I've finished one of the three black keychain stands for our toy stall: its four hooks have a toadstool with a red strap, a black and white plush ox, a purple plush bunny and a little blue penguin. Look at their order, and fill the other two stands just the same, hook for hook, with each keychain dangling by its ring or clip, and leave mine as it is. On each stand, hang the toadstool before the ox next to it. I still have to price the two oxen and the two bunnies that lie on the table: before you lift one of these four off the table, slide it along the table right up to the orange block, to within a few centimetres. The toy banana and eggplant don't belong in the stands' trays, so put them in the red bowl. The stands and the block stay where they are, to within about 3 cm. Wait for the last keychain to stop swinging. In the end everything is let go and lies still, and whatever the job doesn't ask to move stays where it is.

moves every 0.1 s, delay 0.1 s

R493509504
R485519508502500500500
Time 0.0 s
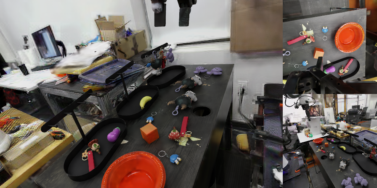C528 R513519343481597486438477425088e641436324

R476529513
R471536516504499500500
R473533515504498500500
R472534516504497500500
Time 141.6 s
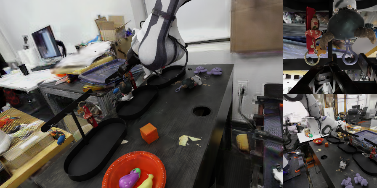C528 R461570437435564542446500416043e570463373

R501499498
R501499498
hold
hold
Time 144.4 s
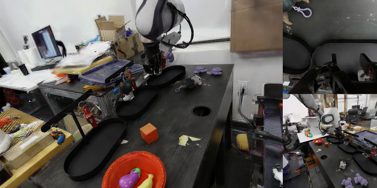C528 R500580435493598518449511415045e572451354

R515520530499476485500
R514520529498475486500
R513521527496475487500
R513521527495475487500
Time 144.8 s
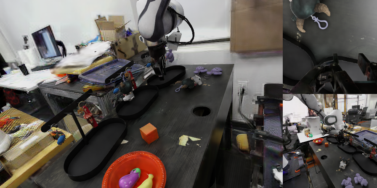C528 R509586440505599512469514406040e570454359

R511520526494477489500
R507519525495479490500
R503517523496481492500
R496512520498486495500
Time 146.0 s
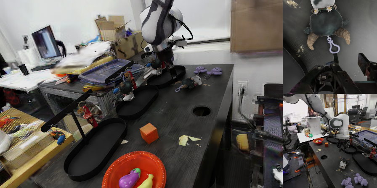C528 R523595446522598500505499400040e568461368

R489506515501494499500
R487505514502495500500
R486504513502496500500
R486504513503496500500
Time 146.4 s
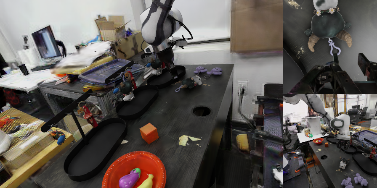C528 R524596446523597499508497400040e568462369

R486504513503496500500
R488504512502497500500
R491503509
R494502506
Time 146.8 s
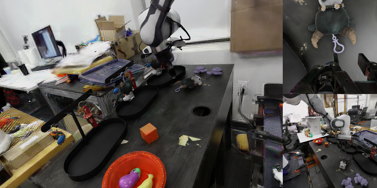C528 R522597448523597501510499401040e567464370

R497500503
hold
R501498499
R501498498
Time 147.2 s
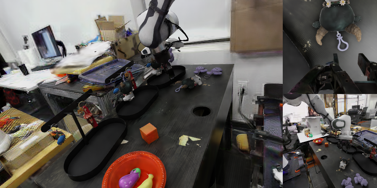C528 R520597450523597502511500401040e566466371

R502499498
R501499497
R501498497
R501498497
R501498498
R502498498
R503501498500497501500
R504505498500493501500
R505511498500493501500
R506517499501495501500
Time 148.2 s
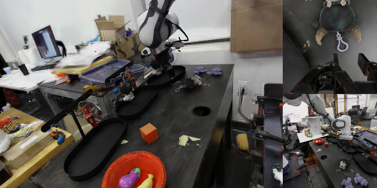C528 R521598450523597502514499401040e566466371

R505521501502497501500
R505524503
R504527505
R504527506
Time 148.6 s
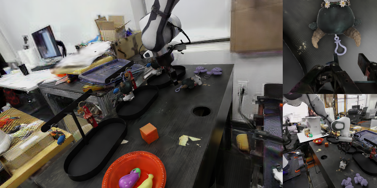C528 R523602448524597502517498401040e566466372

R503523506
R502520506
R501518506
R500517505
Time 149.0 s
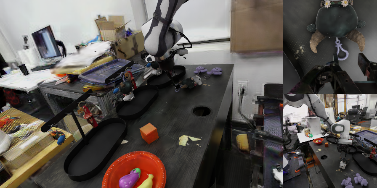C528 R524607449524597502517498402040e564469373

R499514505
R499513505
R499513505
R499513506
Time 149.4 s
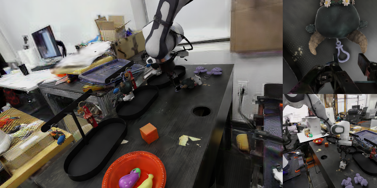C528 R525609449524597502517498402040e564470374

R500513506
R500512506
R499512506
R498510505
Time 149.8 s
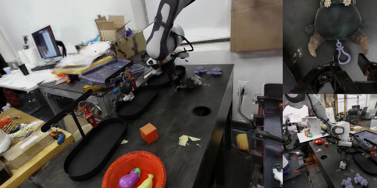C528 R525611449524597502517498402040e564471374

R498509505
R498508505
R498508505
R498508505
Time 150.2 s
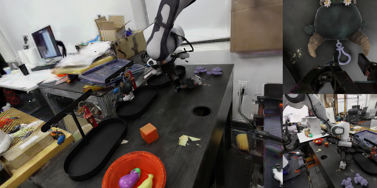C528 R525611449524597502517498402040e563471374

R499507504
R500505502
R500502501
hold
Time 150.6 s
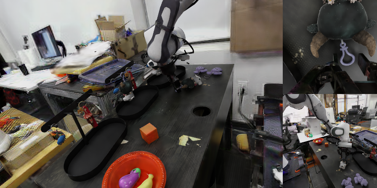C528 R525613450523597504518500402040e563472375

hold
hold
hold
hold
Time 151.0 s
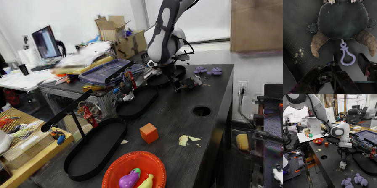C528 R525614450523597504518500402040e563472375

hold
hold
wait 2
R500498500500500500460
R500498500500500500460
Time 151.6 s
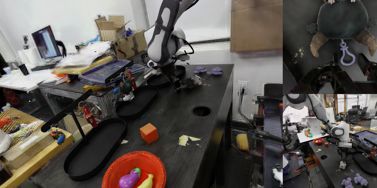C528 R525614450523597504518500402039e563472375

R500498500500500500462
R500499500500500500472
R501499500500500500473
R501499499499500500473
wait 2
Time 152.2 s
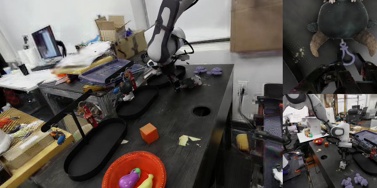C528 R525613450522597504518500402028e563472375

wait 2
R500494497
R500487495500501500490
R497487483499506504490
R494488471499510508490
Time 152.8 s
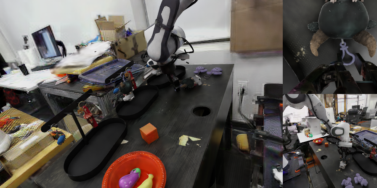C528 R524612450521598504518500402028e564471374

R490492458499515508490
R486495451500517508490
R487497458500514505490
R484499459501515503490
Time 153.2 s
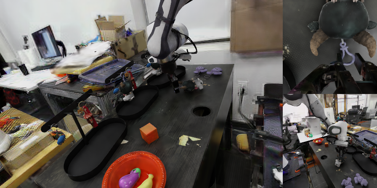C528 R522610441515599499506498400028e566466372

R482500459502517502490
R481501461502518501490
R477502460502519501490
R473502460502520501490
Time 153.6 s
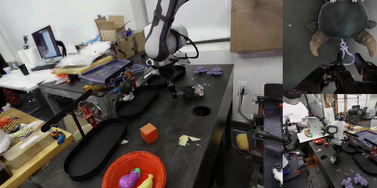C528 R517610429513599497491498400028e565463367

R474502464502519500490
R470502465502519500490
R468502466502520500490
R468503469502519500490
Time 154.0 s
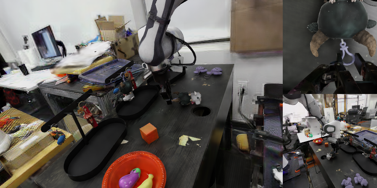C528 R509610418512599495473498404028e563463362

R464503471502520499490
R459503474501520499490
R458504477501519499490
R455507479501519498490
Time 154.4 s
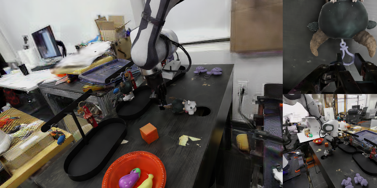C528 R500609408510599494456499410028e561463357

R455510482501518498490
R457512485500517498490
R466512489500513498490
R470513493500511497490
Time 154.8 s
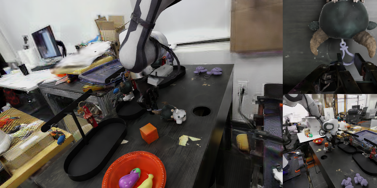C528 R489608402508599492443498418028e558466355

R474512495501510497490
R475511495501509497490
R477511495501508498490
R480510495501507498490
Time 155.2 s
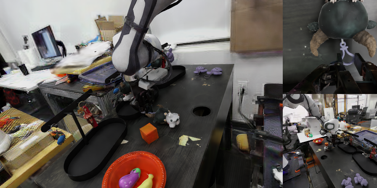C528 R483609401508599491436498423028e555469354

R482510495501506498490
R484510496500506498490
R484510496500505497490
R485510496500505497490
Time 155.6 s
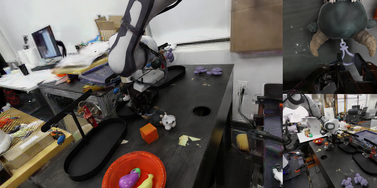C528 R480609399507599491433498426028e554471353

R487510496501504498490
R490510497501503498490
R492509497501503498490
R493509498501502498490
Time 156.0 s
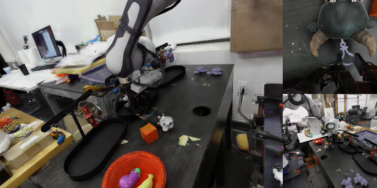C528 R478609399507599491431498427028e553472353

R493509498501502498490
R493509498501502498490
R495508499
R496506500
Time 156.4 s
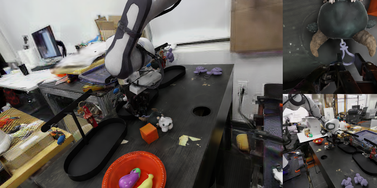C528 R477610399507599491430499428028e553473353

R499503502
R500500503
R502498503
R502498502
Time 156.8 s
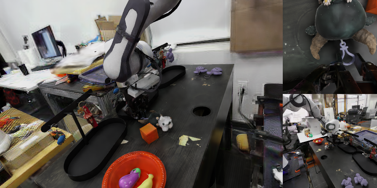C528 R476612398508599491430500429028e551476353

R502498501
R502498500
R502498499
R502499499
R502499499
R502499500
R502499500
R502499500
R503491499
R503483498
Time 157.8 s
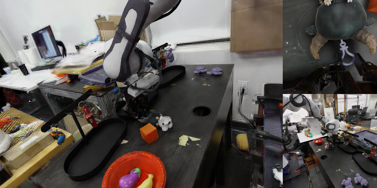C528 R476612399509599492430500429028e551475353

R505471497501498502490
R508461495502495505490
R513448492503491510490
R517439490505486515490
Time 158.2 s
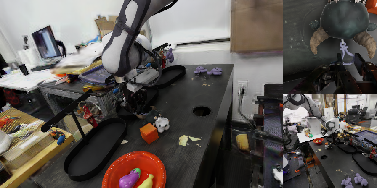C528 R476607399508599493431501428028e553473352

R521434489507483517490
R525431487509482518490
R522434483510481518490
R518437480510480518490
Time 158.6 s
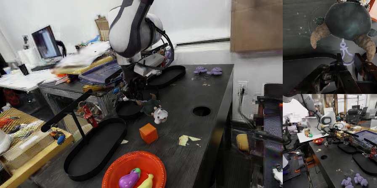C528 R478588398493600501443497418028e566456349

R505441474510483519490
R493444470511485520490
R482453467510488519490
R476462466508489518490
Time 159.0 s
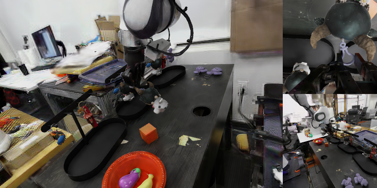C528 R477571392476597508457497410028e579445345

R472470468507490517490
R480480479505493512490
R477484480505493512490
R472486478506493514490
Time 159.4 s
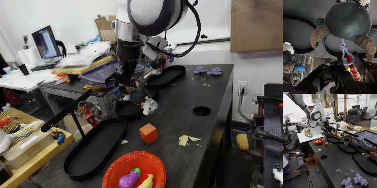C528 R470563383462592511466497406028e584442342

R466485474506492516490
R473490480505494513490
R472497481504494513490
R468502483505494513490
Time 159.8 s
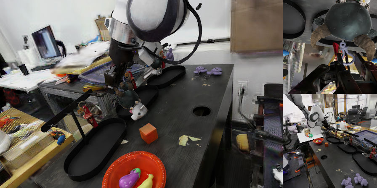C528 R462559374451586512472497404028e582442341

R463505480506494515490
R470506487505496512490
R466509487505496514490
R461509487505496517490
